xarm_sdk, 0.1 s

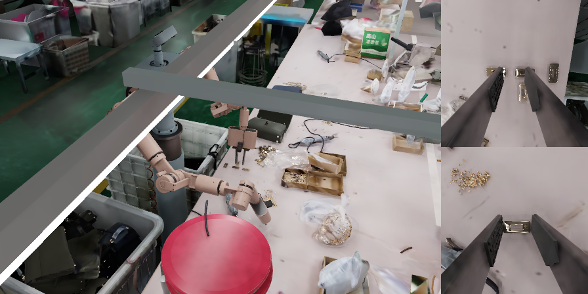R 624 -287 51, 15 45 -88, 68 -69 -24, 38. L 395 72 49, 2 -26 -96, -100 -4 -1, 31. Camera 872 -1534 1286, -28 78 -56, 94 34 0
right.set_servo_cartesian([623.7, -286.6, 50.6, -164.5, -24.2, 38.0])
right.set_gripper_position(393)
left.set_servo_cartesian([395.4, 72.4, 48.6, -179.6, -15.4, -87.6])
left.set_gripper_position(316)

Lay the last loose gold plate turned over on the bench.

right.set_servo_cartesian([615.5, -278.0, 55.2, -158.9, -24.9, 33.8])
right.set_gripper_position(322)
left.set_servo_cartesian([400.1, 62.7, 52.9, -179.8, -19.9, -87.5])
left.set_gripper_position(307)
